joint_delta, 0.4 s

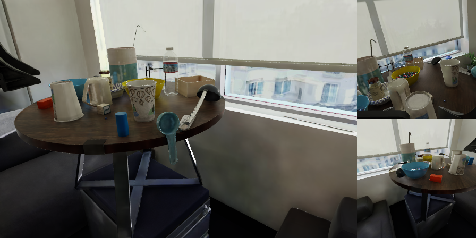R joints 43 89 19 80 67 1, 328 89 139, 90 -42 7, -40 -90 -18, 74. Camera 68 -608 240, 75 55 -37, 58 -81 -3

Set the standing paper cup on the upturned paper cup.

R300296460233267663500
